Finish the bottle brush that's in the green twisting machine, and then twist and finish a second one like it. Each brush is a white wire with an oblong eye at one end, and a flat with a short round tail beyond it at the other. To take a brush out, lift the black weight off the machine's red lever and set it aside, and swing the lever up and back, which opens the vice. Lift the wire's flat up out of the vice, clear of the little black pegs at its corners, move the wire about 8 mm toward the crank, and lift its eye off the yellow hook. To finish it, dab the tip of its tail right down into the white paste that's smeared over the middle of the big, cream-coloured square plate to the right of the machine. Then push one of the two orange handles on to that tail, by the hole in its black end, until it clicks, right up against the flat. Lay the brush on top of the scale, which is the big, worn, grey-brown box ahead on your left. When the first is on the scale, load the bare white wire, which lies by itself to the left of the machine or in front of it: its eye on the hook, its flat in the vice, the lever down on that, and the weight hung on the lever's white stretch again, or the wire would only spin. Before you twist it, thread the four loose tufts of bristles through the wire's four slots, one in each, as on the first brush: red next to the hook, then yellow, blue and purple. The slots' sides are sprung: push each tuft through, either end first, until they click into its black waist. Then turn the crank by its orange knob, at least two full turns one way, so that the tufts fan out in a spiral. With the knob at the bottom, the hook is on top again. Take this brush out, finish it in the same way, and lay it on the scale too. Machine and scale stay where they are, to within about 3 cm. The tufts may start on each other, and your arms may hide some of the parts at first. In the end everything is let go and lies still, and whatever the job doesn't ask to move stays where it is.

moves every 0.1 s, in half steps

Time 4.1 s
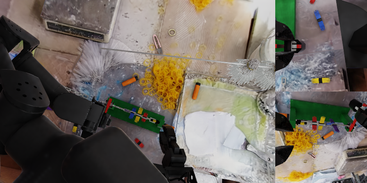C581 R524760257484564575524429566030e541688129 L465782266501600501406500535024e404680311

L499500496500500500477
L499500496500500500477
L499500496500500500477
hold
hold
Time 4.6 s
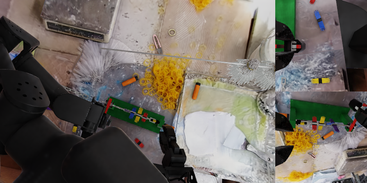C581 R524760257484564575524429566030e541688129 L465782266501600502406500535024e404680311

L499496499
L499492499
L497486494
L496482490
L490486474
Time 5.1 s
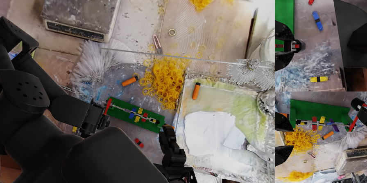C581 R524760257484564575524429566030e541688129 L464780264501600502406500535024e403681310

L484490461
L479508449
L476524449
L479546465e496526471
L486558478e500526473
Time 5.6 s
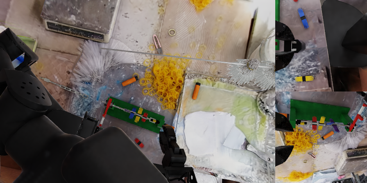C581 R524760257484564575524429566030e541688129 L459786253501600501406500535024e402686305

L496550493
L500538500
L504522504
L504510504
L506502503
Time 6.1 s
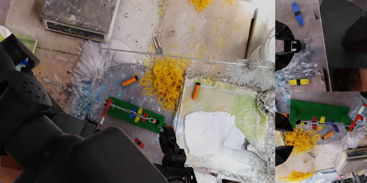C581 R524760257484564575524429566030e541688129 L458793253500600501406500535024e404689303

L506502503
L504502504
L504500504
L504500504
L504502504
L504502504
L504500504
L504500504500498500516
L504500504500498500517
L504500504501500499514
L501500504501500499506
L500492503
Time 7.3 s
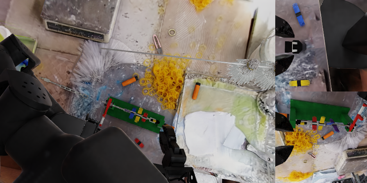C581 R524760257484564575524429566030e541688129 L459792253501600501406500535039e403689303

L499482501
L504462507
L508448515
L517444525499500499485
L522446534499500499485
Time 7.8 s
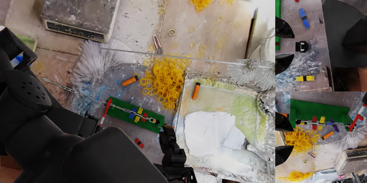C581 R524760257484564575524429566030e541688129 L460782256500600500406500535032e402685306

L522468537500500500488
L521488532500500500495
L512510522
L506522513
L500520503501500499489
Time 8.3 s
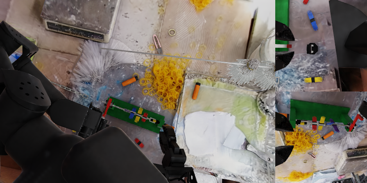C581 R524760257484564575524429566030e541688129 L463782261500600500406500534023e402682309

L500512500500500500489
L497506500500500500486
L500502500500500500491
hold
hold
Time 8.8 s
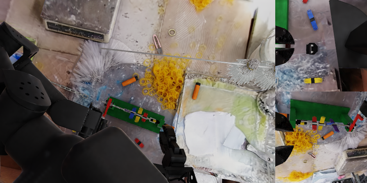C581 R524760257484564575524429566030e541688129 L463783261500600500406500534008e402683308

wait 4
L500494500
L501490501503500500500
L503474506506500497500
L504464507507500496500
L508446517512500495500
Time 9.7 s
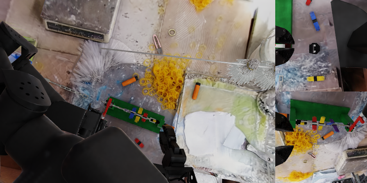C581 R524760257484564575524429566030e541688129 L463778262501600505406500535008e401682309

L510436526516500494500
L516432539517500492500
L517434546516500494500
L524442559517500492500e481474506
L526450568519500491500e483474505
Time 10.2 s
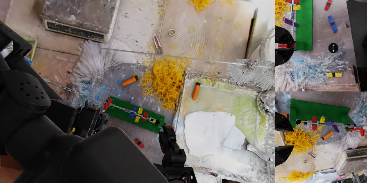C581 R524760257484564575524429566030e541688129 L467762272507598519406500535008e398677310

L530462575519498491500
L531470580519498491500
L532482584520500493500
L531490582520500493500
L526500571516500494500
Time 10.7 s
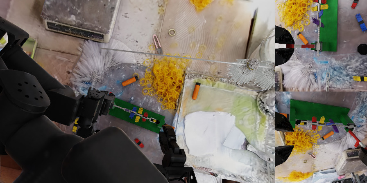C581 R524760257484564575524429566030e541688129 L474757290512594533406500535008e398672312

L521504556512500495500
L515508543510500496500
L514508536509500498500
L509508525506500497500
L506506519
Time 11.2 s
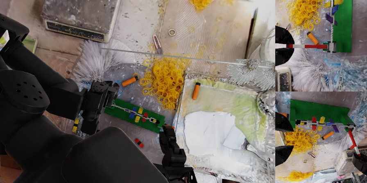C581 R524760257484564575524429566030e541688129 L477759299515591539406500534008e398672313

L502504509
L501502504
hold
hold
R486494494 L499500501503500500520
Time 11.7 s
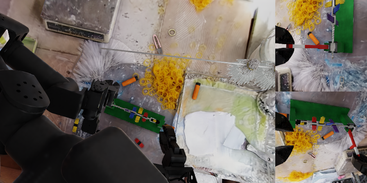C581 R524760257484565575524429566030e540687128 L477759299515590540406501534010e398672314

R472488487 L499500501503500500520
R435476478504500502500 L499502499500500500516
R409468474507500499500 L499500501500500500506
R374474479508500500500 L497492497
R358480488511500501500 L497484494
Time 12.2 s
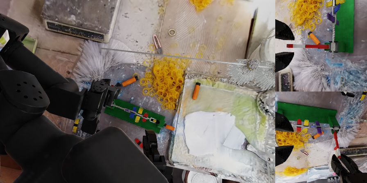C581 R505754253487560579521424562030e529686125 L477758299515590540406500534027e398671314

R358508512513500502500 L503468494499504501500
R368536533514500501500 L508458500497508503500
R401568557514500498500 L535454530497516503512
R428590570513500496500 L553458552497526506512
R466594573512500495500 L570488577497536506509
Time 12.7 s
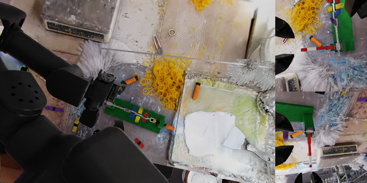C581 R479768264488550586520416551030e509695135 L483752302515594532413497550037e400666318

R485592567510500496500 L573520590494542508500
R503570548507500496500 L553566576494542508500
R507548532 L538596554495544507500
R506522516 L502628517492546510500
R504506507e521510511 L487636498494546508500e539550492
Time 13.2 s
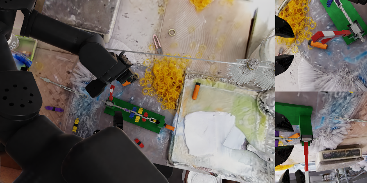C581 R479780273489546588519414548030e507703148 L493774314520596517442498581039e411668322

Re524508505 L474628486494540508500e530550486
L476614476493534507500
L481578485494524505500
L484552488496516504500
L494524497500508500500
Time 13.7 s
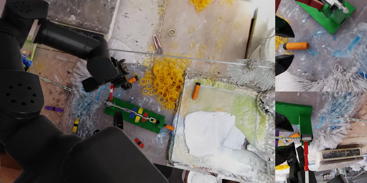C581 R479780273489546588518414547030e509704148 L488795310520598508462500593039e417676320

L496510496
hold
hold
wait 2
R501502507503500500500 L503508500500498500500
R499506514 L506514500
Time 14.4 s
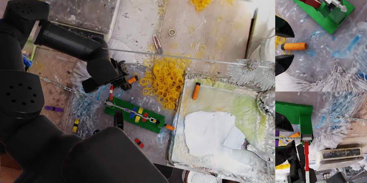C581 R479781274489545588518413547030e510705149 L489796310520598508462500593039e418677320

R496512528 L506530503500494500500
R494516538 L508542503500492500500
R495514537 L506544503499494501500
R494512532e511516536 L506538503
R496508522500502500484e517514528 L503524506
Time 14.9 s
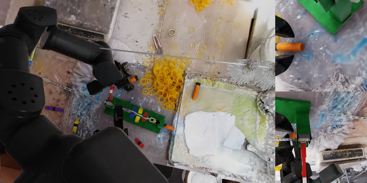C581 R479785281490545589519414547029e509708156 L491805310520598508459501591039e422682318

R495502515501500499484 L500514503
R494500505501498499473 L499506501501498501461
R497498503500500500481 L499504501501498501461
R500498503500500500490 L500502500500500500471
R499500501500500500494 L500500503500500500481
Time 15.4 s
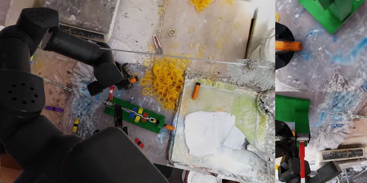C581 R478785282490545589518413546006e511709158 L491806310519598509458500591020e423683318

R499500501500500500494 L500500503500500500481
R499500501500500500494 L500500503500500500481
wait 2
R500492500501500504494 L500494503
R500486500502500509494 L500488503
R501482499504500510494 L500464503500508500490
R503480497505500512494 L503444506500518500490
R509486495504500507494e530502494 L504414510500534500490
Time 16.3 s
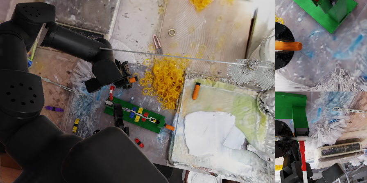C581 R478782282487542590525414544006e513709157 L490798309519598506468501595020e421678320

R513494494e531502496 L505394509501546501490
R510496496 L508378515503558500490
R506494500 L508368512501568499490
R503476500500500497494 L503372521501568499490
R504462499 L503378524502568496490
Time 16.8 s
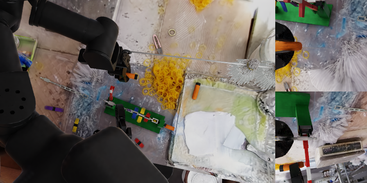C581 R480779282487542590524414544006e516708155 L489769311518598494524501597020e417661327

R501456499500500497494 L499410525502560496490e466444504
R503460497 L495438524502552496490
R509468495499500496494 L493474517500536497490
R517478492497502494494e519496488 L494496514501522499490
R545480487498504489494e529492482 L495504507500510500490
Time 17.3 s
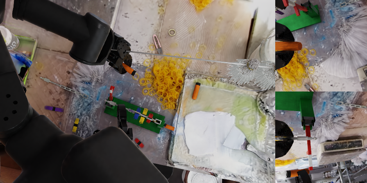C581 R484772280490545589520413546006e519707151 L489759315517598488557500582020e411652328

R569476484498504483494 L495502507
R605478476494508473494 L500498506
R625482468492510467494 L500498506
R635488464489510467494 L500498506
R638494465489508467494 L500498506
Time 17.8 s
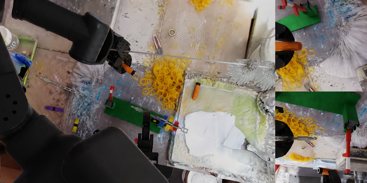C581 R512769273508552585501415552006e529703144 L488759316517598488557500582020e411652328

R639496466489508467494 L501498504
R640498468488508465494
R642500469486508467494
R642502469483508467494
R645506469483508467494
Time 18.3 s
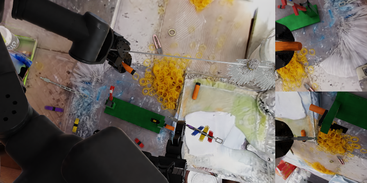C581 R547770264530558575481426565006e541698140 L488759316517598488557500582020e411652328

R640508470483506467494
R640518468480506466494
R639524469480506469494e525494507
R619534474482506474494e514504512
R600542477486506478494
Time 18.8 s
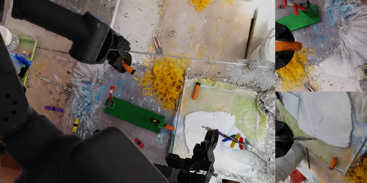C581 R579777256549560563468445577006e548696142 L488759316517598488557500582020e411652328

R562544488491504487494
R539542492495502491494
R516530499
R506520500
R500508503
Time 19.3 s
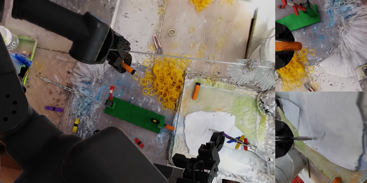C581 R586786254553559560466450579006e548699146 L489759316517598488557500582020e411652328

hold
R501498504
R501496504
R500496503
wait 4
R500502500
R500506500
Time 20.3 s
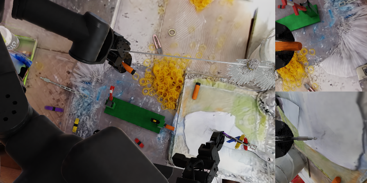C581 R586786254553559561466449579006e547699146 L489759316517598488557500582020e411652328

R501508499
R500508500
R500508500
R500508500
R501506501
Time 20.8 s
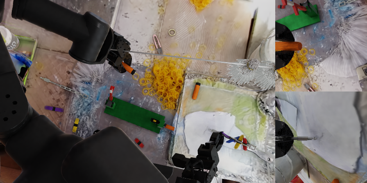C581 R586787254553559561466449579006e547700147 L489759316517598488557500582020e411652328

R501506501
R501506501
R500508500
R500508500
R500500500
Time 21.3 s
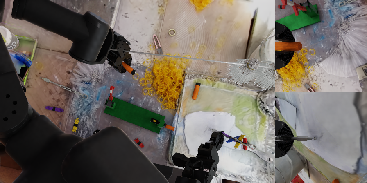C581 R586788255554558561466449579006e546701147 L489759316517598488557500582020e411652328

R500500500
hold
hold
hold
R499496499
R496490498
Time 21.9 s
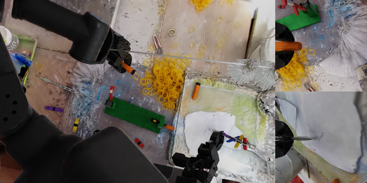C581 R586787255553559561466449579006e546700147 L489759316517598488557500582020e411652328

R477476510504500507494
R459468521509502513494
R434458541517502522494
R415458552521502527494
R399456564524502532494
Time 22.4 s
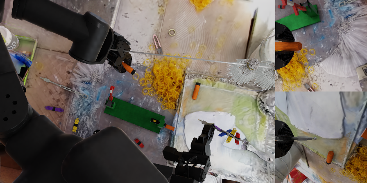C581 R572778264544559567477435572006e544701146 L489759316517598488557500582020e411652328

R390460567525504537494
R387458569525504540494
R386460568522504539494
R387458569522502539494
R385458569521502541494
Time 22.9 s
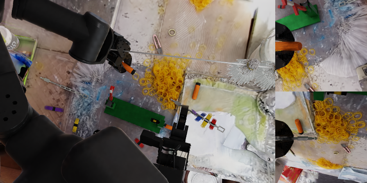C581 R544768281526557578505418558006e533706151 L489759316517598488557500582020e411652328

R390460567518502541494
R390460567518502541494
R402466561514502533494
R412472555510500529494
R434484541506500519494
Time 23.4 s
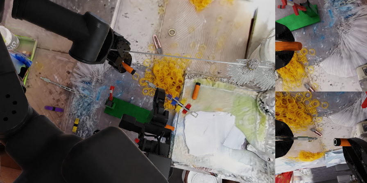C581 R519760296511553584531418548006e522710158 L489759316517598488557500582020e411652328

R456490532502500509494
R472498520
R484498512
R494500505e514504509
R497500503e517502507
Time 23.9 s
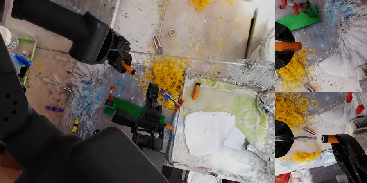C581 R514759300509553585533418547006e519711162 L489759316517598488557500582020e411652328

hold
hold
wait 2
L501500499
L503500497
L506502497
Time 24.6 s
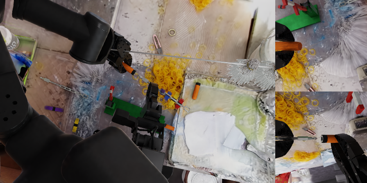C581 R514759300509552585533418547006e520711163 L489759316517598488557500582020e412652328

L507502496
L507502493
L507502493
L507502493
L509502492
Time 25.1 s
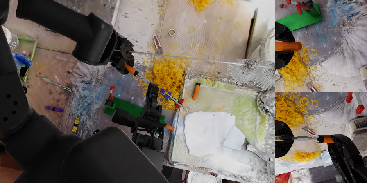C581 R514759300509552585533418547006e520711163 L491759315517598488557500582020e414653328

L510502491
L512502489
L513502488
L518502487
L516502488
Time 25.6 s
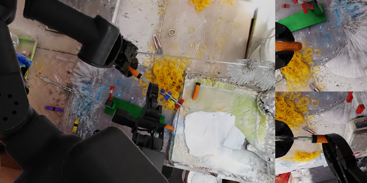C581 R514759300510552585533418547006e520711163 L495759312517598488557500583020e418654329

L513500488
L513500488
L510500491
L506500495
L503500497
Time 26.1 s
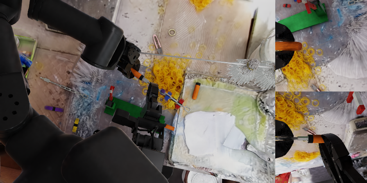C581 R514759300510553585533418547006e520711163 L496759311517598488556500583020e420655330

hold
hold
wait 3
R499500501501500501524
R499500501501500501524
R500500500500500500520
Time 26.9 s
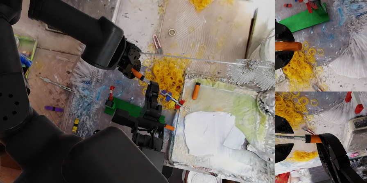C581 R514759300509552585533418547024e520711163 L497759310518598488557500582020e420655330

R504502499499500499508 L496502501
hold
hold
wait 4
R499496493
R498492486
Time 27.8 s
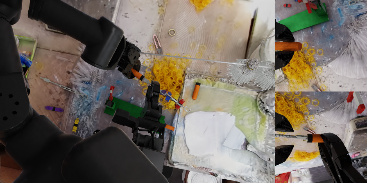C581 R514758299509552585532418547029e521711161 L497759310517598488557500582020e420655330

R496488466500500503500
R497486452500500506500
R508498425499500517500e536474432 L490494509504496502490
R517506409497500527500e551460416 L478490520508492503490
R535526390493500534500 L457482539517484504490
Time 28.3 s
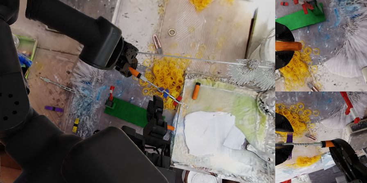C581 R516758283501554584545425548029e529704147 L493758314516599494553497585020e417654329

R542536382492500542500 L440476556522478504490
R555546373489500545500 L418474571527472506490
R556548371488500546500 L408476583532468506490
R558552370484500544500 L402482586534468505490
R558556367479500543500 L401486584532468503490
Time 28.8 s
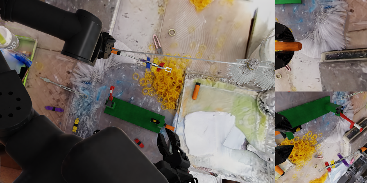C581 R526769252475557578572457554029e547686130 L470753334509596525529474592020e404651324

R556556368479500543500 L396490585534466502490
R554558368477500543500 L398494587535468500490
R549552381477500537500 L395500587536468498490
R545546398480500532500 L392502586536468498490
R532532431488500522500 L388508585534468496490
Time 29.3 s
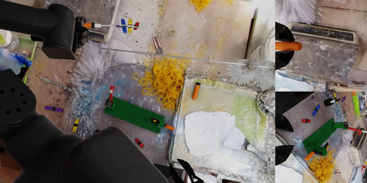C581 R537780223454557568581495559029e556678128 L445751358500583556503444583020e390647316

R522524453489500512500 L391510585536470495490
R508510479495500507500 L388514585537472493490
R503502494 L389518584539472492490
L388526579537474491490
L394532577537478491490
